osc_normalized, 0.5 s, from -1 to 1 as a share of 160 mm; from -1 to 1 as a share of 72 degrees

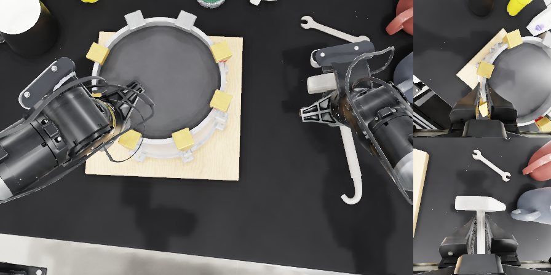R 348 -221 66, 38 -3 -93, 25 -96 13, 15. L 265 130 135, 25 5 -97, 73 -67 16, 9. Camera 101 -26 800, 22 2 -97, 8 -100 0

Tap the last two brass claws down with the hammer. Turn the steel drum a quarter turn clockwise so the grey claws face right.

[0.039, 0.165, 0.256, -0.164, -0.201, 0.387, 1.00, 0.000, 0.000, 0.000, 0.000, 0.000, 0.000, 1.00]
